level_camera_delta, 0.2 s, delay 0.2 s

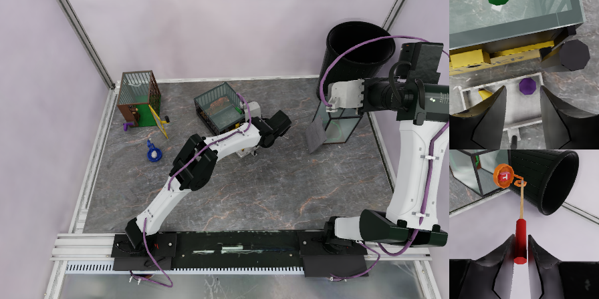R 351 542 480, -13 68 72, -4 -73 69, 14. L 63 904 590, -27 63 72, 93 -4 37, 37. Camera 949, -4 86 50, 100 4 0

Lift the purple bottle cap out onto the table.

R500500500500500500486 L504500504501500499493
